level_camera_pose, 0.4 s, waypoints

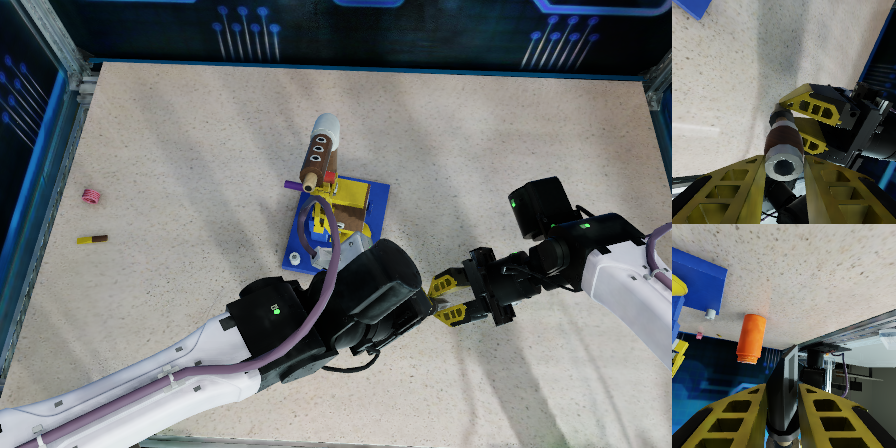R 145 692 205, -76 64 -12, 27 15 -95, 18. L 92 628 179, 57 76 30, 68 -65 35, 23. Camera 826, 1 90 43, 100 -1 0
R536673301424564488527515405018 L523657295557576530568435535023

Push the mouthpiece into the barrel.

R536672301422562488528517405000 L523657295557577530568436536000
